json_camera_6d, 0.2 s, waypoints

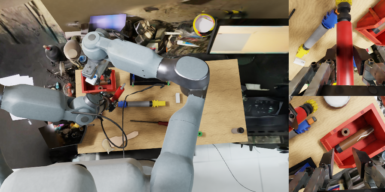R -189 -76 1202, -7 33 94, -91 -42 7, 33. L -130 10 1191, 27 -13 95, -70 -71 10, 26. Camera 1460, 0 -16 -99
{"right": {"position": [-0.189, -0.076, 1.202], "rotation": [-0.417, 0.849, -0.326, -0.906, -0.416, 0.074], "gripper": 0.033}, "left": {"position": [-0.130, 0.010, 1.191], "rotation": [-0.666, 0.689, 0.285, -0.695, -0.712, 0.097], "gripper": 0.026}}

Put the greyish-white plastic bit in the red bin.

{"right": {"position": [-0.134, -0.090, 1.188], "rotation": [-0.396, 0.881, -0.261, -0.918, -0.384, 0.097], "gripper": 0.033}, "left": {"position": [-0.130, 0.010, 1.191], "rotation": [-0.666, 0.689, 0.285, -0.695, -0.712, 0.097], "gripper": 0.000}}
